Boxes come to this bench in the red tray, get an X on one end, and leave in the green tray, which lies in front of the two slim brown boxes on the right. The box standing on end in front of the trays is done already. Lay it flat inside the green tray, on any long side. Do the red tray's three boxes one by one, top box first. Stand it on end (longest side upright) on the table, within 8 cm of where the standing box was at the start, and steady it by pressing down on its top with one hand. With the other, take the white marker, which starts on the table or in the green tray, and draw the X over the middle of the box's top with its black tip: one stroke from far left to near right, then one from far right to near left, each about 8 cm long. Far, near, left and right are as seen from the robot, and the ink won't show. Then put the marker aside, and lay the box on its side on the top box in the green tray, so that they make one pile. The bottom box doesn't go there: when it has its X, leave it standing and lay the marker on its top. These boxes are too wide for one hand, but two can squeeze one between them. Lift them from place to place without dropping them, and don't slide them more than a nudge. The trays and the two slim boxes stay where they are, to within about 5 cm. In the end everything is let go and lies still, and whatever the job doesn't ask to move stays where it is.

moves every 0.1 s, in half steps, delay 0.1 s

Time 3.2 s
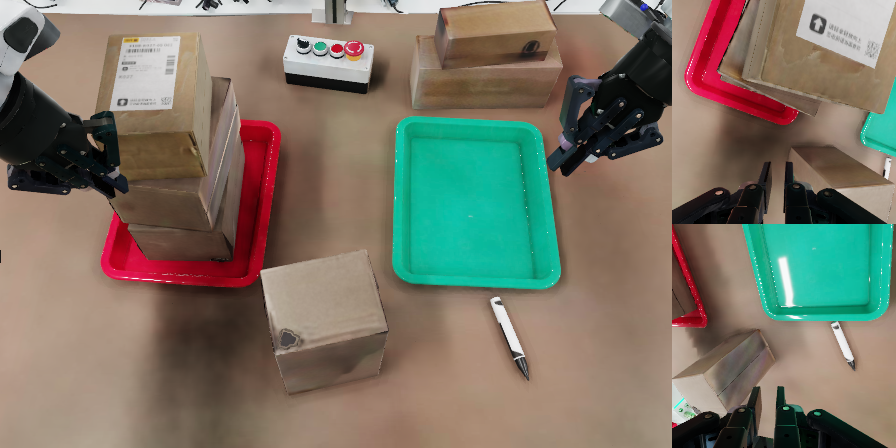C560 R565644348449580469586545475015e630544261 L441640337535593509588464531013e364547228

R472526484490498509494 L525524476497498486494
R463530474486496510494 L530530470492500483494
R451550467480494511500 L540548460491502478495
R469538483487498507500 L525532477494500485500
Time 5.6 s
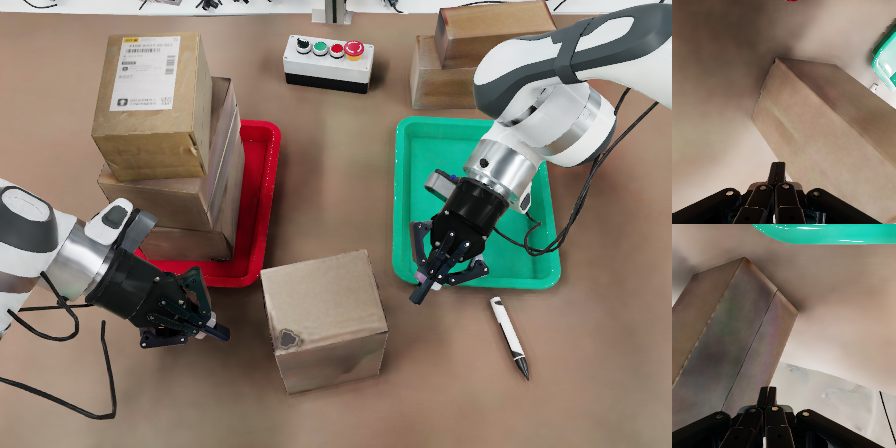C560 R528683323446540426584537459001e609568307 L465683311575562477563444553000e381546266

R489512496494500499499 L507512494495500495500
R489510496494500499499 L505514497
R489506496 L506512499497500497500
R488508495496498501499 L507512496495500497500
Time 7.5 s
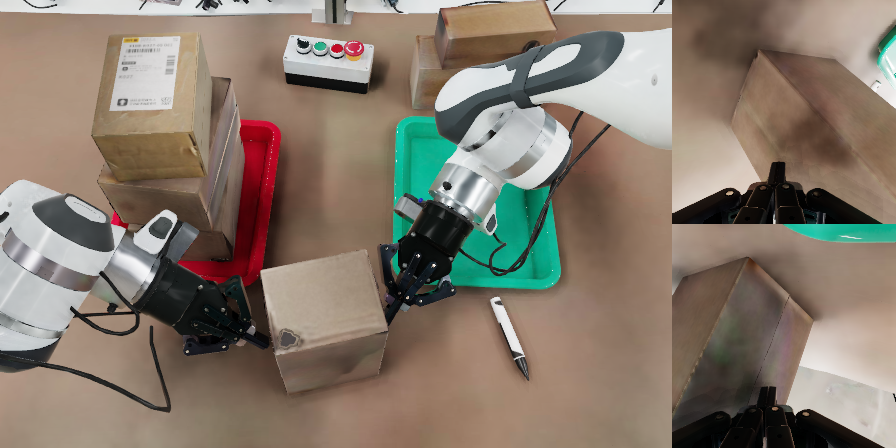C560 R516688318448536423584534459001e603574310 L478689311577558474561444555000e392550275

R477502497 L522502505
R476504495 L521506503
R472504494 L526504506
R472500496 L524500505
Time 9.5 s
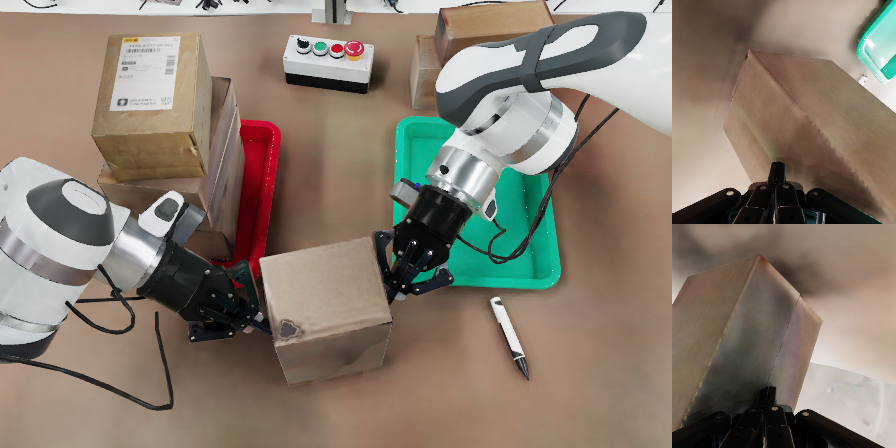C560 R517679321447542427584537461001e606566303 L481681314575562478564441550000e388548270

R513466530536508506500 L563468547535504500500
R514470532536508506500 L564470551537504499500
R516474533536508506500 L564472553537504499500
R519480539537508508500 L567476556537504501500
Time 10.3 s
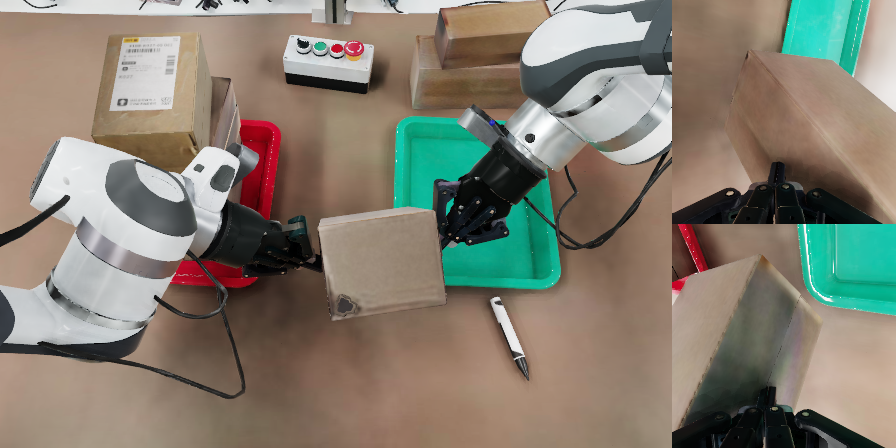C560 R534672339440571463579558481001e617550282 L498674335571570508570429507000e396551271

R505494519520504506500 L553492533520502497500
R509494531527504508500 L558490544528506497500
R511494528522506505500 L559490541522504497500
R513494521520504506500 L562498535520504497500
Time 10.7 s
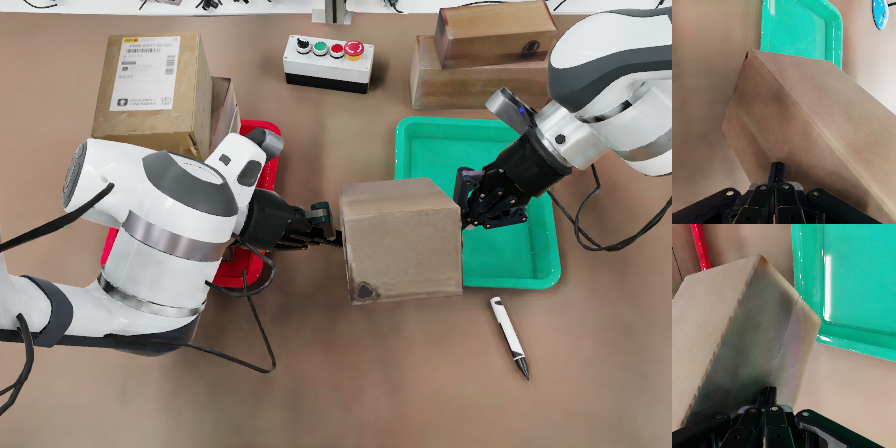C560 R541672345438575478578561488001e620548277 L505675343570569518570429494000e402554275

R512500534526502506500 L559494541527506500500
R514500532524504505500 L560490543524502496500
R514502525520502506500 L562502537522504497500
R513502536524502507500 L560502545526506498500
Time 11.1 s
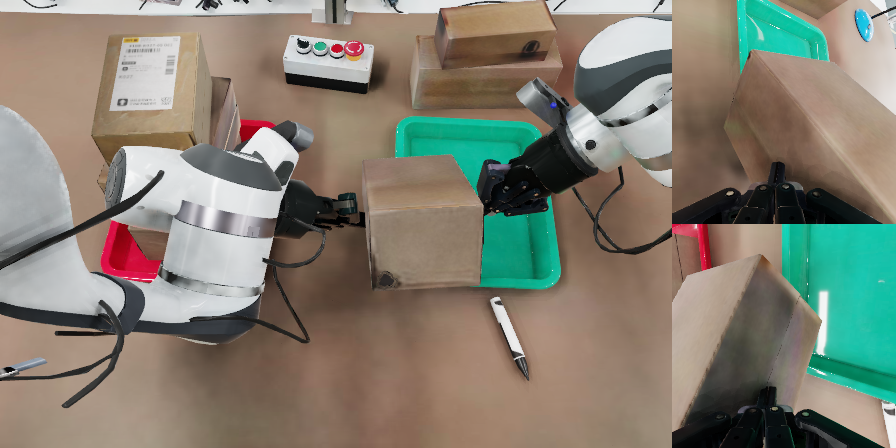C560 R547674352437577491578563498001e622547275 L512676351570566527571433481000e410560278

R515502536522502507500 L563498547524504496500
R518508531522502505500 L565506540524504498500
R517508535524502507500 L564504542527506500500
R519510539524502507500 L565504548526504498500
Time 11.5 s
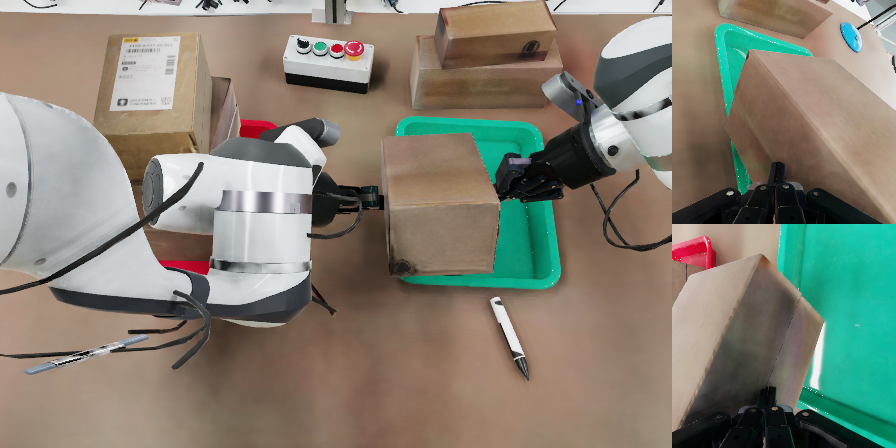C560 R556676361436576508577564507001e623547275 L520677362570561538572439466000e419567279

R521516536522500507500 L566510544524504496500
R518516541524502507500 L565510546524506496500
R521520544524502507500 L567510550526506498500
R523522546524502505500 L567514550526506498500
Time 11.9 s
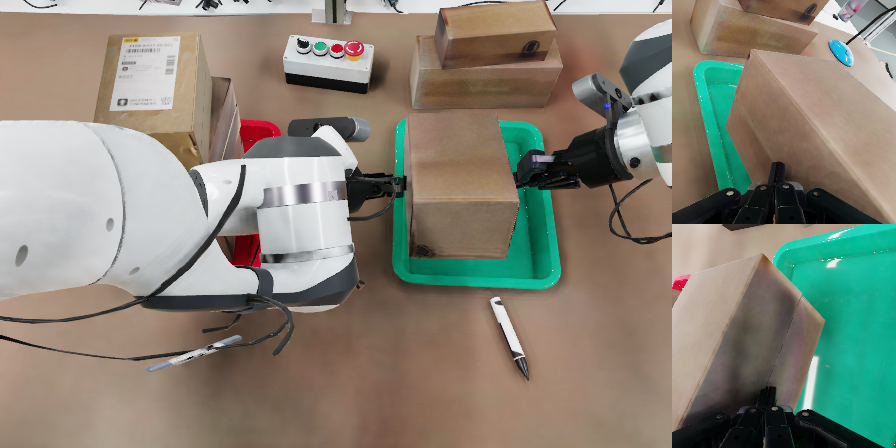C560 R565680370435572522576563517001e623548279 L529682372570555545571447454000e429578279

R522520548524502507500 L569512547526504498500
R521520546526502506500 L569512547524506498500
R505512530515500505500 L552506529516504498500e541564482
R499524523512498505500 L544520520514504497500e538568479
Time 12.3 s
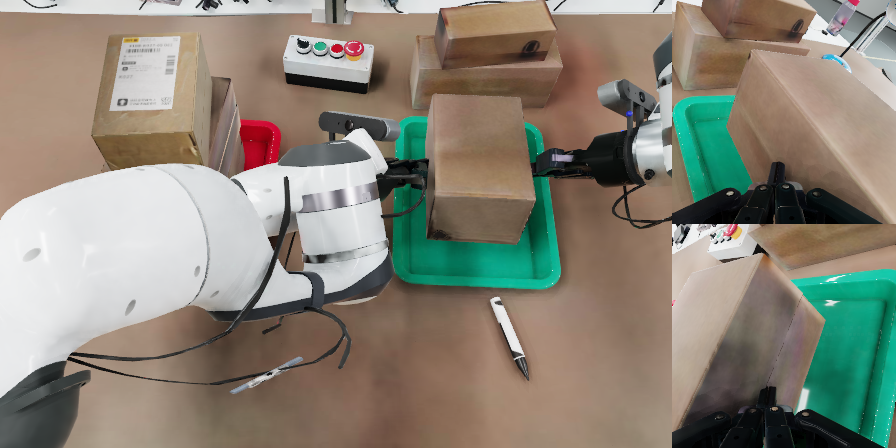C560 R573685378435568534576561524001e623550286 L537685381571549552571455446000e437590279

R497536521513498503500 L543532515514504499500
R502548526514500505500 L547542517514504497500
R494532520510500506500 L541526515510504498500
R483520508505498505500 L527514502505504497500
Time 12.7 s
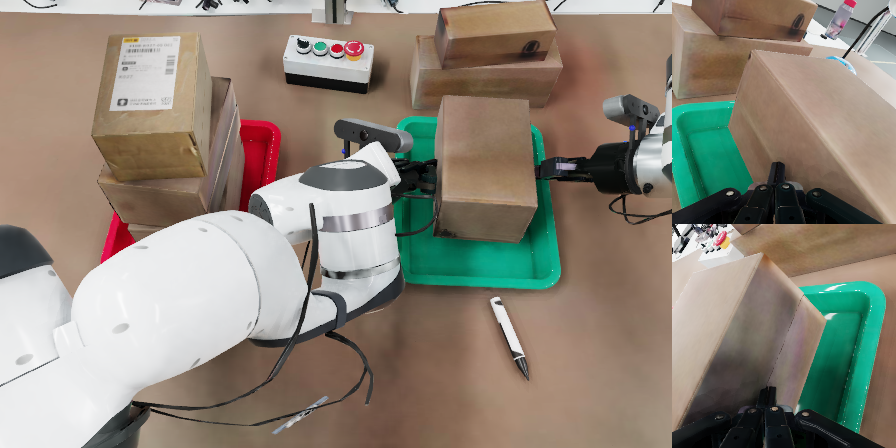C560 R577693383435564540575559528001e623554293 L542693386570545555571460441000e443603277

R477518499 L521514493e512532483
R477526497 L520520489e515536478
R478522501 L522520489
R480512501 L522510489
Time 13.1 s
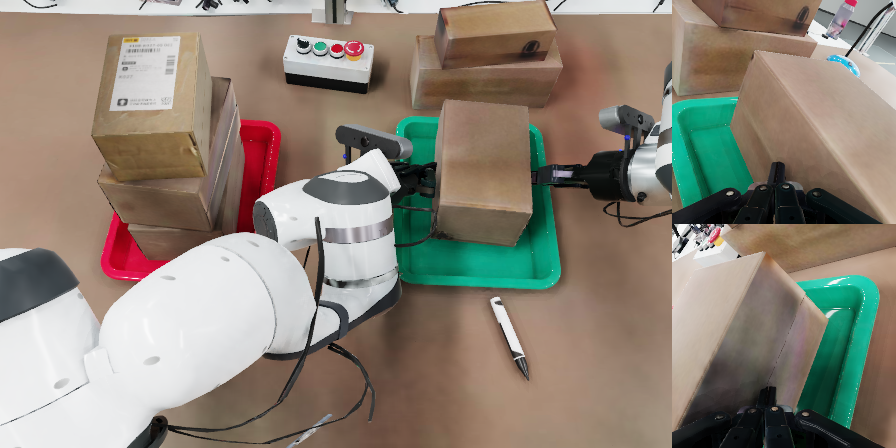C560 R578698383434564540575559529001e623557297 L542699387571544555571461441000e445609275

R478502501 L521496495
R477506499 L520502491
R477512499 L522508489e509524486
R477514499 L520510489e508528484
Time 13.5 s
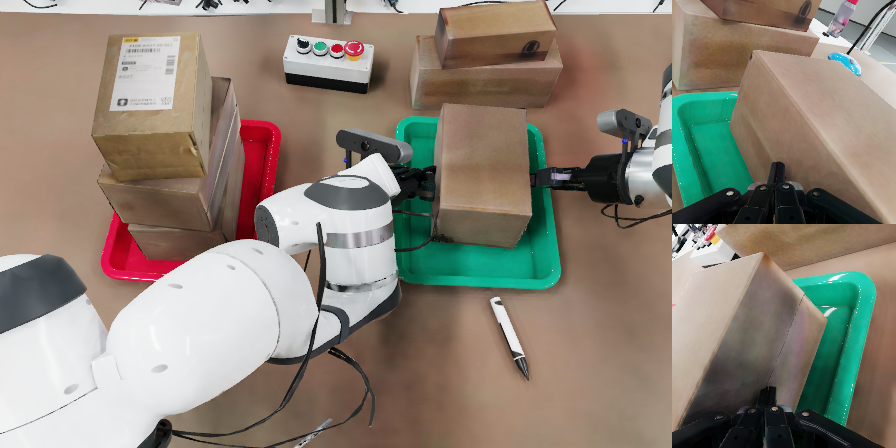C560 R578700384434564541575559529001e622558299 L542700387570544556571461441000e446611275

R479512499 L522508489
R477504499 L520506487
R477504499 L521504487
R477502499 L521504487
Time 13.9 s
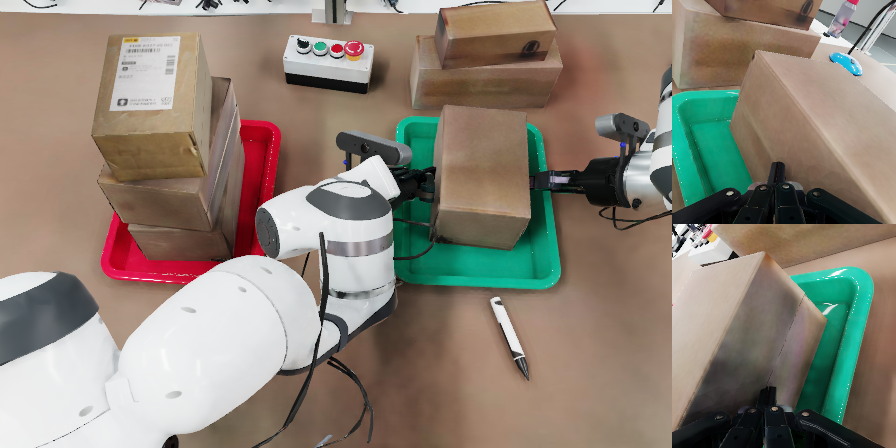C560 R578701384434563541575559529001e622559300 L542701388571543556571461441000e447614273

R477502499 L521504487
R477502499 L521504487
R477502499 L521504487
R477502499 L521504487
R477502499 L521504487
R491502498 L499504488
R503502497 L479504489
R518496496498496500500 L457494473491504498500
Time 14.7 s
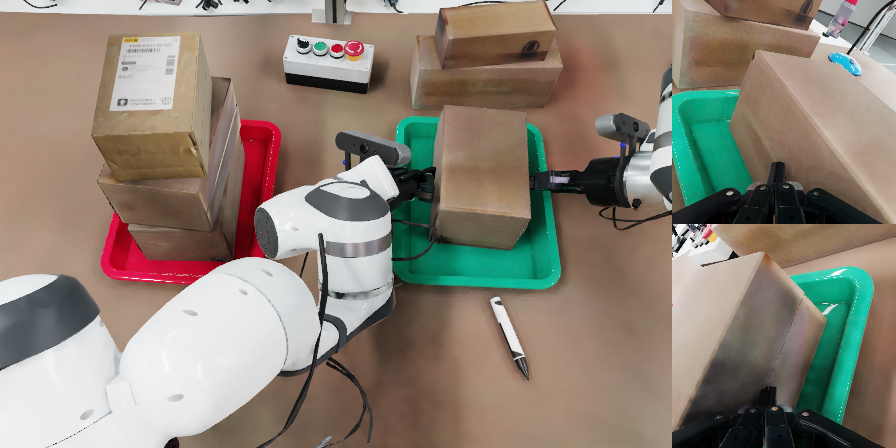C560 R578701383433563540574560530001e623559300 L541701387572543555569460440000e447611271

R534492496 L441484461486504501500
R533486498499500496499 L449476459486504503500
R528482495499500494499 L464476451482506502500
R525480494496498493499 L477480440476506504500
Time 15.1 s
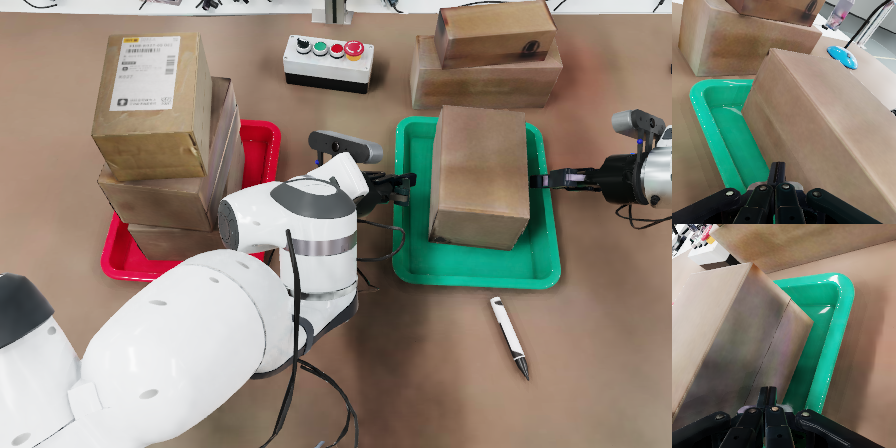C560 R584699383435565539576558530001e625557298 L531697380573548549569455443000e444598267

R528474495494498493499 L481470428474508504500
R519482495497500495499 L483476453482504504500
R509476494496500491499 L483484453482506504500
R503464495495498487499 L481486445479506505500
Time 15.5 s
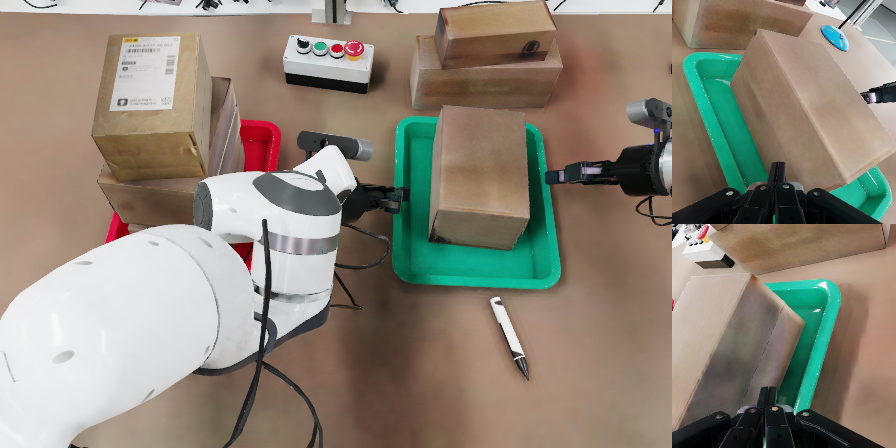C560 R588695382438569537578556529001e626553292 L528692369573556539567448447000e438584266

R501450494492498485500 L475468432475506506500
R501464494494500491500 L481470453484504504500
R492476492496498491499 L483482453482506504500
R483474496498498490499 L483486445479506505500
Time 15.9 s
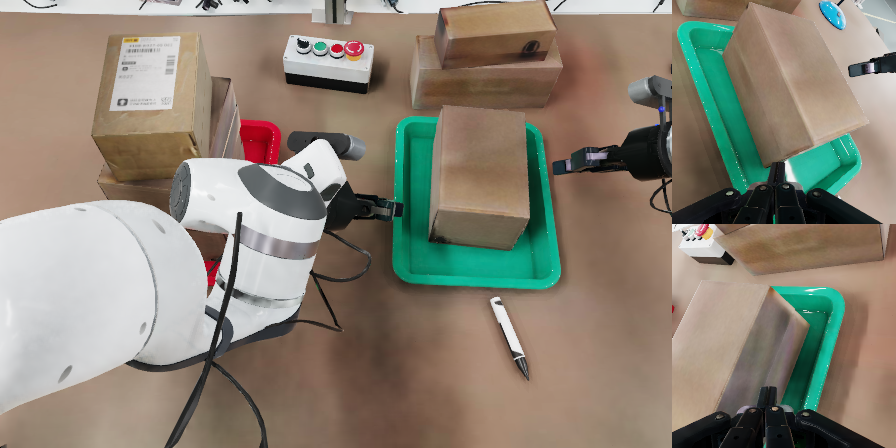C560 R588687381443575534582550528001e626550284 L524686359573562528567443452000e430573265

R472460496497500488499 L478468433475508506500
R482470494496500493499 L481470455484504504500
R482480494496498493500 L479484456484504504500
R477480497499498494499 L477486446482502504500
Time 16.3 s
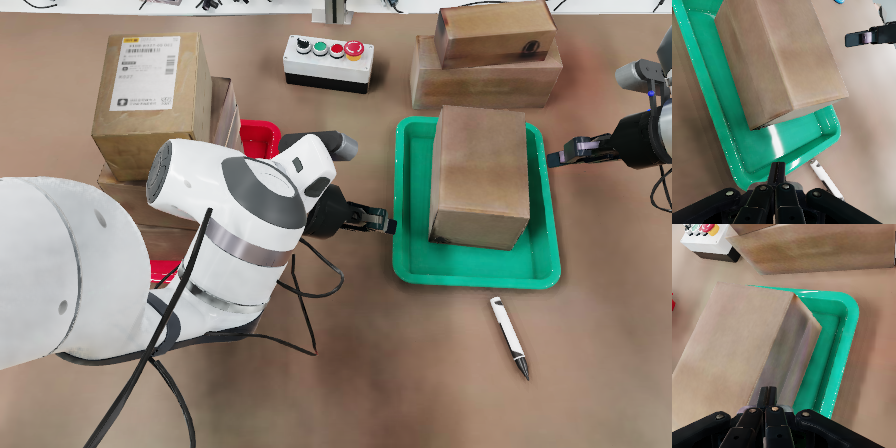C560 R584681380447578532584546528001e625548279 L521681349572567518567439458000e423566264

R462468497498500492499 L470470433479506505500
R472476494499500494499 L475474455485504506500
R474484496499500494499 L471486458487502507500
R469486499 L469488450489502507500
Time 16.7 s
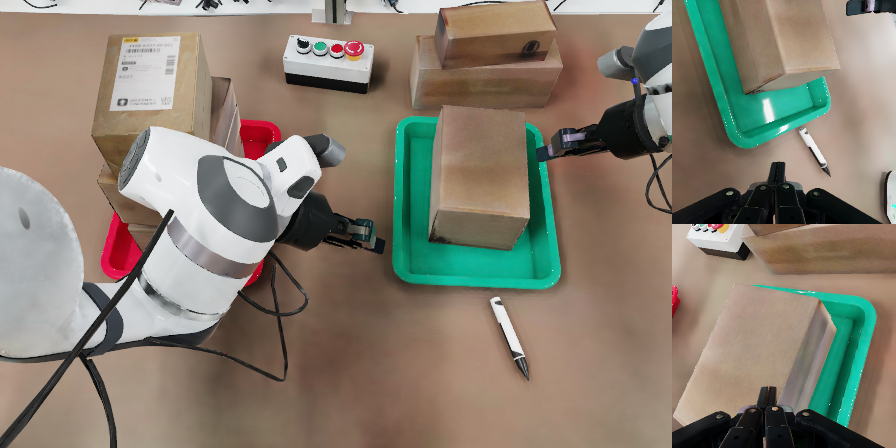C560 R578676380450581531586543528001e624547276 L516676339571570508567436464000e414558263

R454478499501500494499 L458478436487502505500
R467482498 L467480458491500504500
R470488497 L464490463495500505500
R467490498500500498499 L459494456496498507500
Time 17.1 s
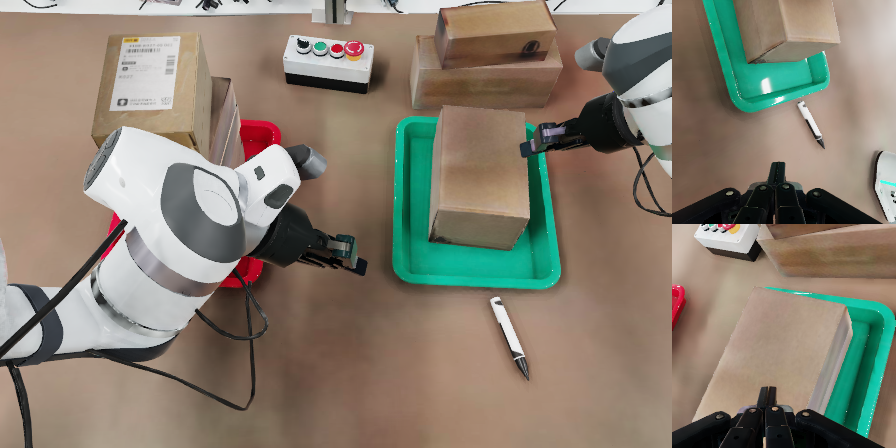C560 R571672379452582531587540528001e623546274 L508673329569573502569435468000e404552262

R452486497 L447488443494498508500
R465490500 L460488462497500505500
R469492499501502498499 L460494470499498506500
R466490502 L451500467502496508500
